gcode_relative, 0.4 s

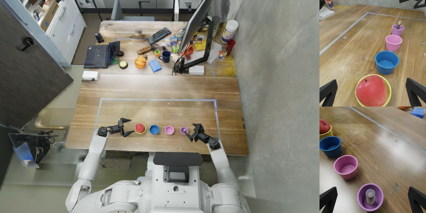R 429 -145 161, 58 68 -45, 76 -65 0, 89. L 443 294 165, 33 -89 -31, -94 -34 0, 88. Camera 74 52 1414, 39 2 -92, 3 -100 -1

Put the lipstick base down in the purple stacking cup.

M2
